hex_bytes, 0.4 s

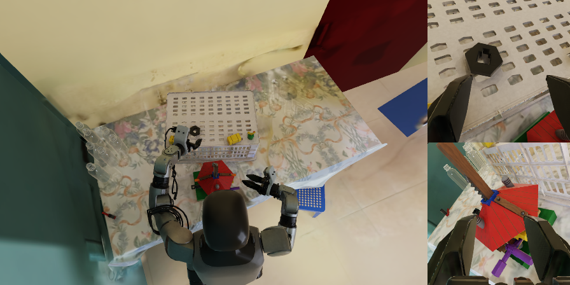R 138 980 301, -87 22 44, 48 59 65, 40. L -83 932 466, 44 53 73, 89 -16 -42, 66. Camera 1163, 0 90 43, 100 0 0

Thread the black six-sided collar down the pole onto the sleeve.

80080080080080080083481179F86B96A787767319
